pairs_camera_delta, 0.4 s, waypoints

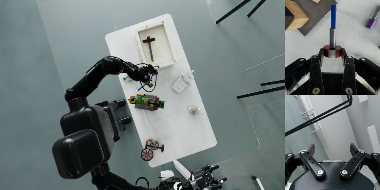R 463 444 957, 88 -46 -10, 7 35 -94, 88. L 33 -97 1285, 12 15 98, -65 -74 20, 42. Camera 1414, 0 -4 -100

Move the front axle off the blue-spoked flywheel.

L: position x=+38 y=+6 z=-51 rotation rx=-7.6 ry=-1.1 rz=-24.0 grip=-42
